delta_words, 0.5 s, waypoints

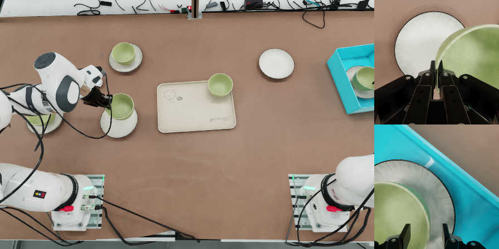R 884 964 514, -13 98 13, 69 18 -70, 45. L -369 894 388, 18 98 -1, 98 -18 0, 6. Camera 1038, -2 95 32, 100 2 0

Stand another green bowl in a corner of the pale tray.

R right 2 down 9 away 6 tipaway 1 close 1 L right 3 up 13 near 1 cw 1 tipright 1 close 6
